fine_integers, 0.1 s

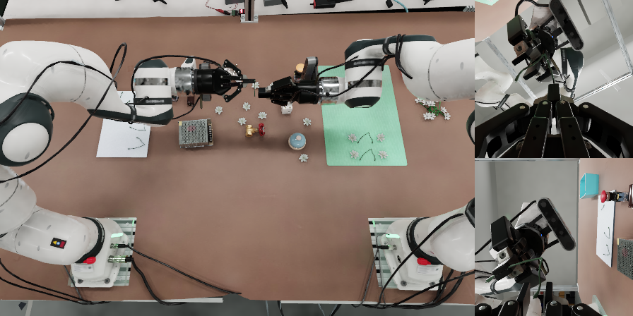R 433 -31 250, 0 100 -1, -2 -1 -100, 20. L 450 3 291, -1 -100 1, 85 0 52, 3. Camera -53 25 1032, 33 3 -94, 0 -100 -3
43341,-3144,24995,-15786,170,184,1954,45021,326,29067,14181,7851,-8051,300

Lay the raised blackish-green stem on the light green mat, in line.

44017,-1471,24969,-15697,385,181,1991,45022,326,29066,14184,7849,-8051,0
